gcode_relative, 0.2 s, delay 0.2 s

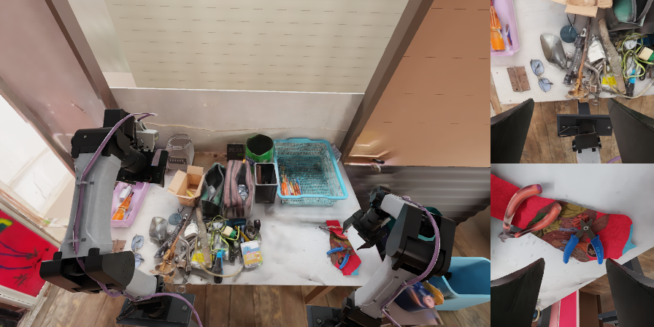R 281 -394 76, -1 1 -100, -80 -60 0, 72. L 275 350 367, 46 1 -89, 0 -100 -2, 87. Camera -102 30 885, 68 3 -73, 8 -100 3

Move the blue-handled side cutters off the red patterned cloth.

T1 G91 G1 X-0.8 Y-0.4 Z-5.7 A0.0 B0.0 C0.0 S64.4
